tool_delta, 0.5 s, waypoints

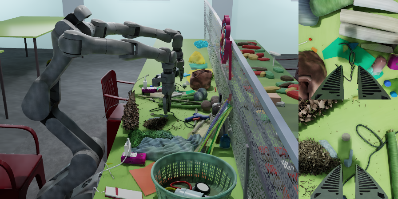R 109 787 1960, 1 100 -1, 41 0 91, 37. L 205 733 2427, 4 97 23, -99 7 -12, 44. Camera 827, 0 34 94, 100 0 0

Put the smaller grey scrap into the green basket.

R503498528500502498501 L500500500500500500501
